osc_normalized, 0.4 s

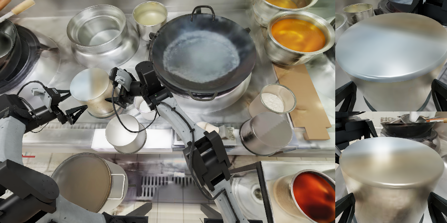R 488 251 192, 11 98 -18, 99 -10 8, 90. L 442 379 191, 70 -63 -33, -69 -72 -6, 91. Camera 152 -2 709, 42 5 -91, 2 -100 -5

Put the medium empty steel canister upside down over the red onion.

[0.054, -0.035, -0.057, -0.009, 0.007, -0.041, -0.82, -0.002, 0.041, -0.054, 0.025, 0.002, 0.022, -0.82]
